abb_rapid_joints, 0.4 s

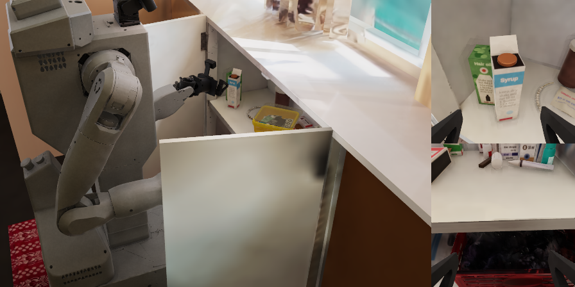R joints 31 -3 -3 125 -5 -26 0, 444 -252 535, 93 -2 -37, -3 -100 -2, 88. L joints -14 -7 -5 -129 1 40 -32, 514 252 671, 85 43 -29, 45 -89 0, 74. Camera -210 -1429 1613, 32 76 -56, 92 -39 0
T_ROB_R: MoveAbsJ [30.7,-3.1,-2.8,125.1,-5.4,-25.7,-0.3], vmax, fine, tool0;
T_ROB_R: g_MoveTo 88.1;
T_ROB_L: MoveAbsJ [-13.6,-7.2,-4.9,-128.7,0.7,40.0,-32.2], vmax, fine, tool0;
T_ROB_L: g_MoveTo 73.9;

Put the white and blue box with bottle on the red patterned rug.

T_ROB_L: MoveAbsJ [-12.8,-4.4,-6.8,-127.8,4.8,39.7,-37.3], vmax, fine, tool0;
T_ROB_L: g_MoveTo 74.9;
